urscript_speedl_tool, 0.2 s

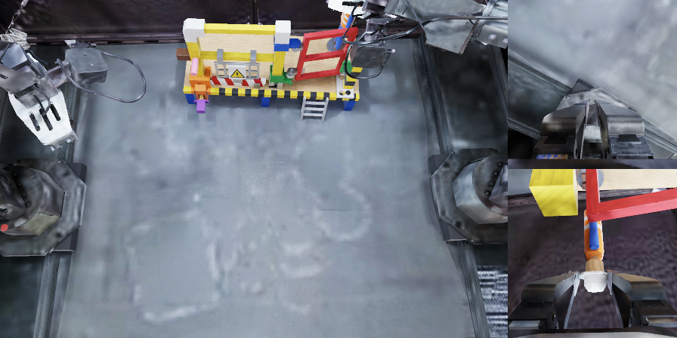R 198 539 523, 0 69 72, -100 -5 5, 29. L -315 574 254, 0 100 -1, 54 -1 -84, 4. Camera 787, 0 95 31, 100 0 0

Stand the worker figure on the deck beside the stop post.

speedl(in_tool([-0.005, -0.029, 0.012, 0.00, 0.00, 0.00]), a=5) # right
rq_move(255) # right
speedl(in_tool([0.000, 0.000, 0.000, 0.00, 0.00, 0.00]), a=5) # left
rq_move(243) # left
